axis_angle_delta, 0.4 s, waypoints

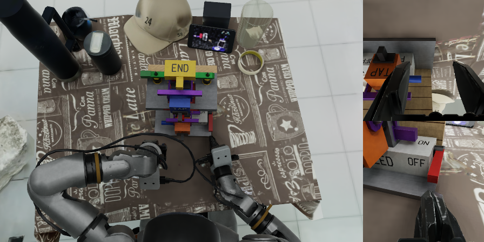R 284 -74 29, 91 23 -34, 24 -97 0, 0. L 244 92 114, 38 -2 -92, 2 100 -1, 44. Camera 103 1 873, 27 2 -96, 1 -100 -2

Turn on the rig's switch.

right position: 2.2 0.4 -0.4; rotation: -0.45 0.74 -0.49 0.5
left position: 0.0 0.0 0.0; gripper: 4.5
